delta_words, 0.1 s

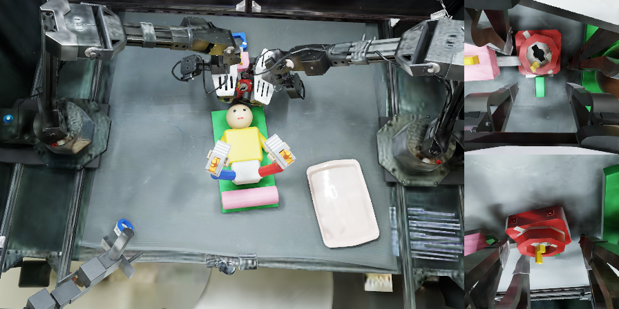R 46 884 453, -47 88 8, -20 -1 -98, 68. L -5 889 450, -4 100 -3, 6 -2 -100, 66. Camera 909, 1 96 28, 100 -1 0

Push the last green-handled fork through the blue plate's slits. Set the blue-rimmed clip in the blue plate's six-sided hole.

R right 14 up 24 near 2 tipaway 0 open 1 L left 4 up 50 near 14 cw 4 tipright 2
